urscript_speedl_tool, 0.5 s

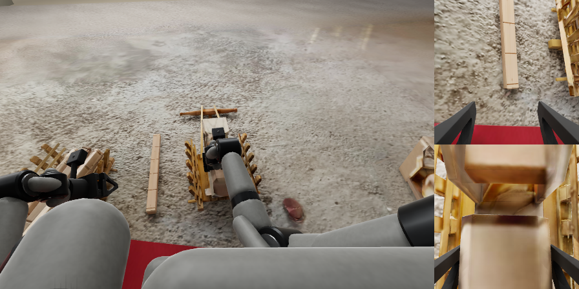R 12 627 506, -6 85 52, 99 -2 15, 80. L -335 566 353, 28 80 53, 92 -38 8, 59. Base. Camera 770, 0 72 69, 100 0 0

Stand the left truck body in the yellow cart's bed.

speedl(in_tool([0.024, -0.003, -0.011, 0.00, 0.06, -0.01]), a=5) # right
rq_move(0) # right
speedl(in_tool([0.000, 0.000, 0.000, 0.00, 0.00, 0.00]), a=5) # left
rq_move(84) # left
set_base([0.000, 0.000, 0.000])
